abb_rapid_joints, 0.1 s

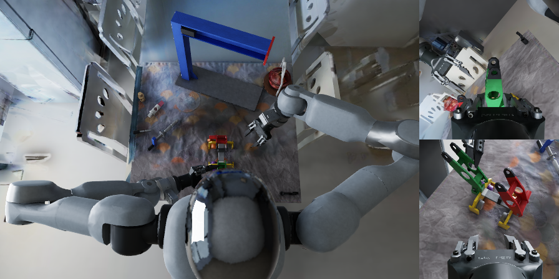R joints 24 38 -82 107 25 -11 -59, 347 -120 121, -18 39 -90, 87 49 3, 49. L joints 44 -15 65 -127 24 0 -20, 224 10 118, 39 -86 -33, -64 1 -77, 34. Camera -8 28 1217, 31 1 -95, 2 -100 -1
T_ROB_R: MoveAbsJ [23.6,37.6,-82.0,106.8,25.1,-11.1,-58.7], vmax, fine, tool0;
T_ROB_R: g_MoveTo 49.1;
T_ROB_L: MoveAbsJ [43.6,-15.4,65.3,-127.1,23.8,0.2,-19.6], vmax, fine, tool0;
T_ROB_L: g_MoveTo 33.8;

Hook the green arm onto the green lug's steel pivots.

T_ROB_R: MoveAbsJ [22.5,38.1,-82.0,107.2,25.9,-10.9,-58.2], vmax, fine, tool0;
T_ROB_R: g_MoveTo 49.9;
T_ROB_L: g_MoveTo 0.0;
